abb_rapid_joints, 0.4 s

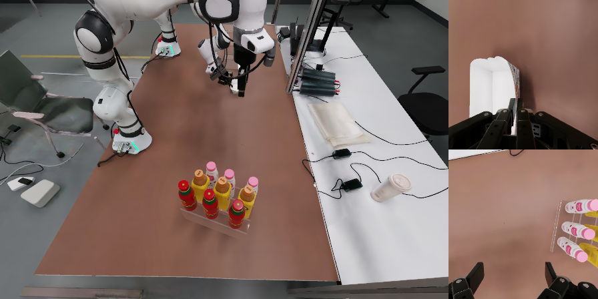R joints -4 7 -6 -81 1 89 1, 582 -613 465, 4 -1 -100, -16 -99 0, 85. L joints -37 43 -10 -100 82 157 -24, 540 9 33, 57 -15 -81, -82 -3 -57, 2. Camera 534 -1246 930, -2 59 -80, 100 4 0
T_ROB_R: MoveAbsJ [-3.6,6.8,-5.9,-81.4,0.6,89.1,0.6], vmax, fine, tool0;
T_ROB_R: g_MoveTo 84.9;
T_ROB_L: MoveAbsJ [-36.8,43.3,-10.5,-99.9,81.8,157.3,-24.5], vmax, fine, tool0;
T_ROB_L: g_MoveTo 2.4;

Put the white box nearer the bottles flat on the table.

T_ROB_L: MoveAbsJ [-36.7,42.6,-10.5,-101.0,82.2,157.7,-25.2], vmax, fine, tool0;
T_ROB_L: g_MoveTo 0.0;
